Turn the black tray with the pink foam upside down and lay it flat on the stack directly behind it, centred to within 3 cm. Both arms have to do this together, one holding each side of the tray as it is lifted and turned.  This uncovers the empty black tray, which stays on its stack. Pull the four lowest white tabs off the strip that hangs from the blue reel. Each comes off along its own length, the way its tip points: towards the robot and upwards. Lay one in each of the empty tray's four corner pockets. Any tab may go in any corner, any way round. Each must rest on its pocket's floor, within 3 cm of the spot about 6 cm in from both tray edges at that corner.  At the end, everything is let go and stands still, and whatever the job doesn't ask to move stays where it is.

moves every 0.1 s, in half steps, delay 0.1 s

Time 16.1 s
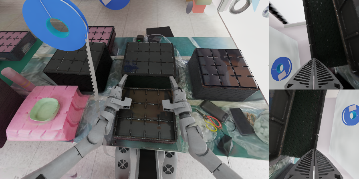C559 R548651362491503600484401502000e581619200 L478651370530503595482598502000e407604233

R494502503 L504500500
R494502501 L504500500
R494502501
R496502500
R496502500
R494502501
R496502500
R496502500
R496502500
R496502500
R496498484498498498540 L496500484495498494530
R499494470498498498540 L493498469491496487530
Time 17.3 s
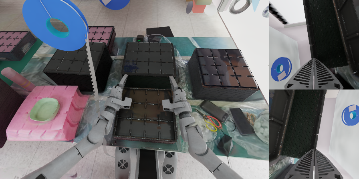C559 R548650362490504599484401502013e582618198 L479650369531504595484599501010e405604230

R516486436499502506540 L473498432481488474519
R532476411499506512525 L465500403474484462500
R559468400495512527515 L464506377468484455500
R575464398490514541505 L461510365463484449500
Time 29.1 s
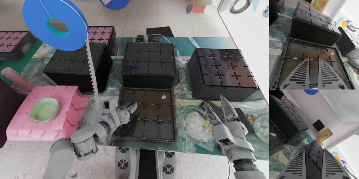C559 R583626309508520598564423510059e592596142 L483656317543561566589461478029e407610190

L372500442507508511500e409404410
L374502444507508511500
L376504446507508511500
L383508453509508509500
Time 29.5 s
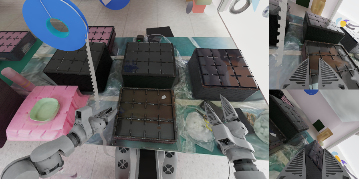C559 R583626309508520598564423510059e592596142 L456653309543558569590469470029e392593174

L386512465509508509500
L400518483509506511500
L411520498509506511500
L449524517507504505500
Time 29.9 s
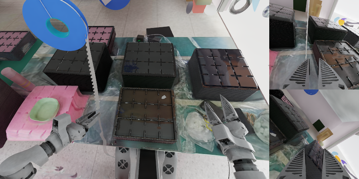C559 R583626309508520598564423510059e592596142 L436655307543555572590479463029e387582167

L481530532502502504500
L506522538
L512516537
L511516533
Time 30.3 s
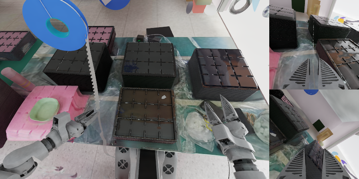C559 R583626309508520598564423510059e592596142 L435661312543555571590480462029e386584171

L509512531
L502504520
L497500508
L496500502
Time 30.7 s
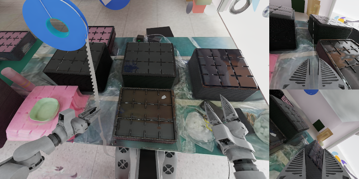C559 R583626309508520598564423510059e592596142 L437662316543555572590480461029e386586175

hold
hold
hold
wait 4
L500500500500500500471
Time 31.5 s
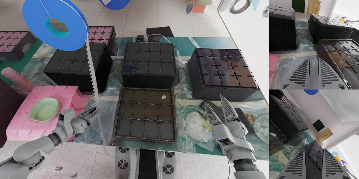C559 R583626309508520598564423510059e592596142 L437663316542555572590480462029e386586175

L500500500500500500471
L500500500500500500491
hold
L493492489
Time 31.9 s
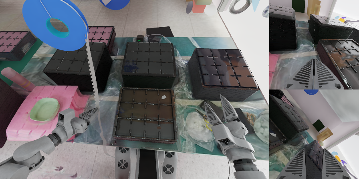C559 R583626309508520598564423510059e592596142 L436663316542555572590481462001e386585174

L486482477
L478474462
L481472448
L488482457
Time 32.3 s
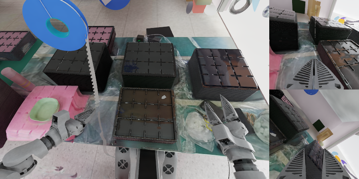C559 R583626309508520598564423510059e592596142 L432657312542555573591482462001e385583170

L495494470
L498498484
L501500492
L502500496
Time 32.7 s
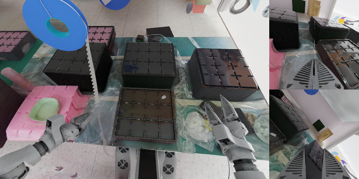C559 R583626309508520598564423510059e592596142 L431656307542555572591481462001e386579166

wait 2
L518500496498498496499
L536500495496498496499
L573504487489500493499
L603502486485500491499
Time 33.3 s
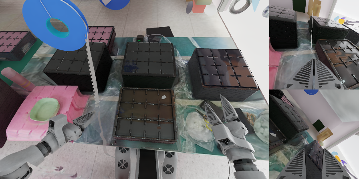C559 R583626309508520598564423510059e592596142 L439656306543557570590477464001e387582167

L625502480485500491499
L634502477487500491499
L638502475487500491499
L636502477489500491499
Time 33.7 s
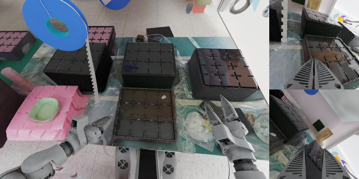C559 R583626309508520598564423510059e592596142 L466659300546562564589467468001e392591171

L637500479489498491499
L635500479489498491499
L637498479489500491499e564570542
L637498479489498491499
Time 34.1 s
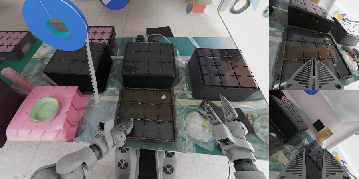C559 R583626309508520598564423510059e592596142 L495661293550565558587459472001e404605178

L635498481489498491499
L635502481487498491499
L627508482489498491499
L621510484489498491499
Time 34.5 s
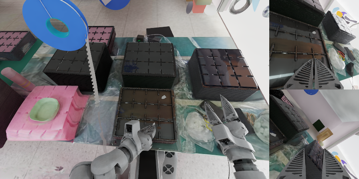C559 R583626309508520598564423510059e592596142 L523662287553567552584451476001e420616184

L584528492491498495499
L552544499
L524546500
L506538499
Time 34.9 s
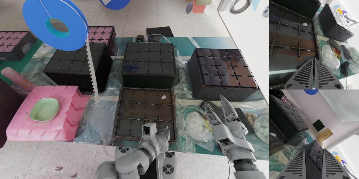C559 R583626309508520598564423510059e592596142 L536670285555567550583448479001e428620187

L500522502
L500508500
hold
hold
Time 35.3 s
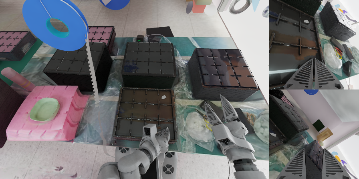C559 R583626309508520598564423510059e592596142 L536672286554567550583448479001e428619187

hold
L500498500500500498514
L500498502500500498513
L491486495498500500510
L485472485
L462458482502500502500
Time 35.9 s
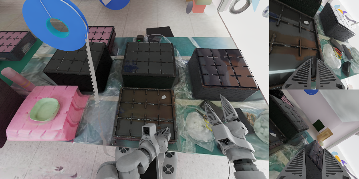C559 R583626309508520598564423510059e592596142 L535669285555567550583448479013e426619186

L440452482
L406464501507502505517
L381478519511502509517
L372486526511504511509
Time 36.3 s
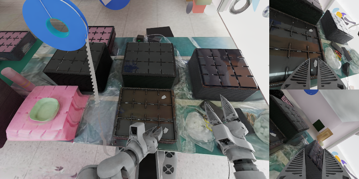C559 R583626309508520598564423510059e592596142 L519661287553566554584450477024e418615181

L370486526511504509500
L370486528511504509500
L370486526511504511500
L370484528513502511500
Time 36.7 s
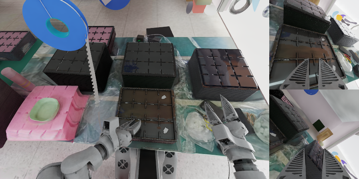C559 R583626309508520598564423510059e592596142 L487656296549563560587460471029e400603177

L370486528511502509500
L368492529509502509500
L367492533511502509500
L372494526511502509500
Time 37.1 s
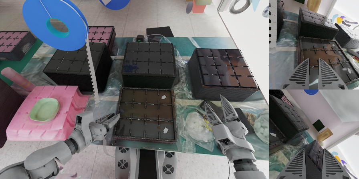C559 R583626309508520598564423510059e592596142 L460651305547560565588468466029e389590172

L376500522511500511500
L389508515513500511500
L400512510513500509500
L439524518509500505500
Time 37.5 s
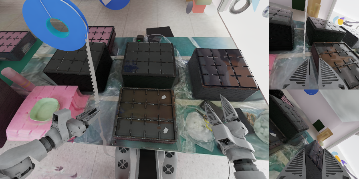C559 R583626309508520598564423510059e592596142 L437650309543556571590478463029e385582170

L473532531504500504500
L499526536
L510520539
L511516535
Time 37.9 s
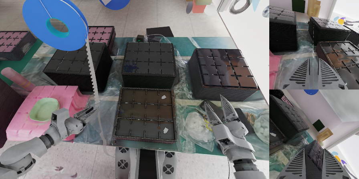C559 R583626309508520598564423510059e592596142 L435656314543555572590480462029e385583173

L509514533
L504506520
L497498510
L496500502
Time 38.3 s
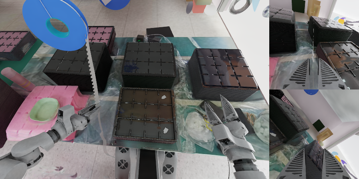C559 R583626309508520598564423510059e592596142 L437658319543555572590480462029e385586177

L496500502
L496500502
L496502502
L496502502
L496502500
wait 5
L498500500500500500471
L498500500500500500471
L500500500500500500491
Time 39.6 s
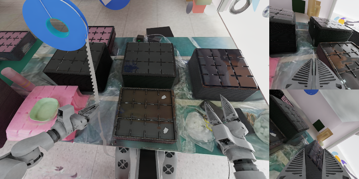C559 R583626309508520598564423510059e592596142 L437658319542555572590480462001e385586177

hold
L493492489
L488482475
L480474462
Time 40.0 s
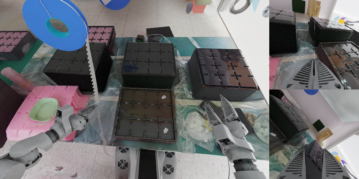C559 R583626309508520598564423510059e592596142 L435656318541555573591481462001e385584175

L483470449
L488482459
L497494472
L501498486
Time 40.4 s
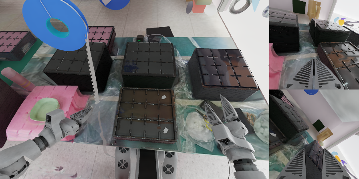C559 R583626309508520598564423510059e592596142 L431652311542555573591481462001e385580169

L503500492
L504500496
L504498498
L504498498
L504498498
L504498498
L504498498
L504500498
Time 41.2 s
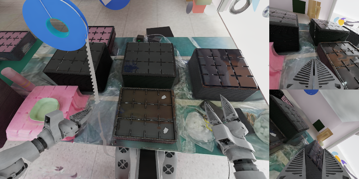C559 R583626309508520598564423510059e592596142 L431652310542555572590481462001e385580168

hold
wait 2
L518500496498496498499
L536500497496492496499
L575504507489484489499
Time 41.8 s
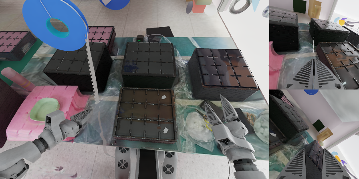C559 R583626309508520598564423510059e592596142 L434652310541555572591479464001e386582168

L602504518487478485499
L610506556486474483499
L607510588484468479499
L601506611484466479499
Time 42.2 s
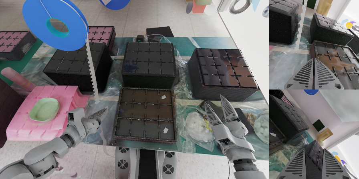C559 R583626309508520598564423510059e592596142 L457658316534562571592464488001e398600179

L598504619486466479499
L596508617486468477499
L595512611486470477499
L566528582490478483499
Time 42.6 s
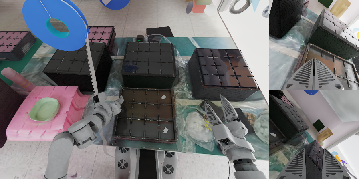C559 R583626309508520598564423510059e592596142 L474663334527566570588453511001e417617198

L539542555495486490499
L517546527498492496499
L507534511
L498520504
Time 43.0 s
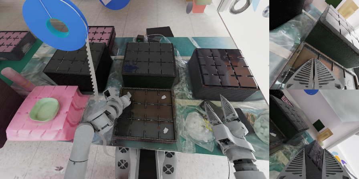C559 R583626309508520598563423510059e592596142 L482671344526567570583448520001e427620207

L498510500
L498504500
hold
L496502500
hold
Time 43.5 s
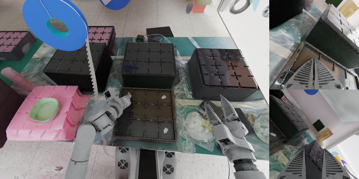C559 R583626309508520598564423510059e592596142 L482672344525567570583448520001e427620207

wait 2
L498500500500500500514
L500500500500500500513
L497486490500500500510
L492472481
